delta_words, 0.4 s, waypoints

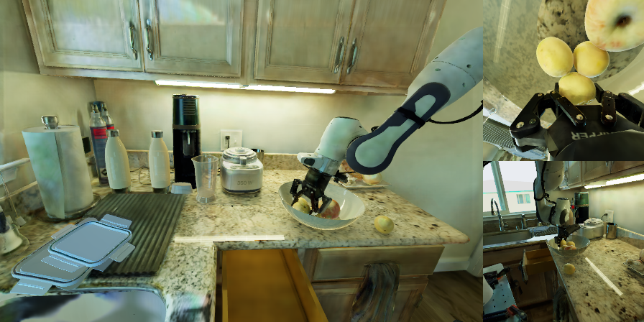R 231 384 607, -28 96 -2, 61 15 -78, 62. Camera 439, 2 32 95, 100 -5 0

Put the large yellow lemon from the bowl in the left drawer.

R right 6 up 55 near 2 tipnear 1 cw 3 tipright 1 close 40
